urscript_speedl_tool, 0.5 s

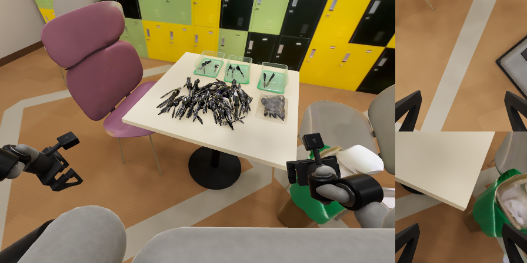R 345 523 358, 14 66 74, 98 -22 1, 89. L -395 537 335, 25 92 30, 76 0 -65, 89. Base. Camera 637, 0 72 70, 100 -1 0

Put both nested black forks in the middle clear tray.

speedl(in_tool([0.000, 0.000, 0.000, 0.00, 0.00, 0.00]), a=5) # right
rq_move(2) # right
speedl(in_tool([0.000, -0.001, -0.001, 0.00, 0.00, 0.00]), a=5) # left
rq_move(2) # left
set_base([0.050, -0.014, -0.013])
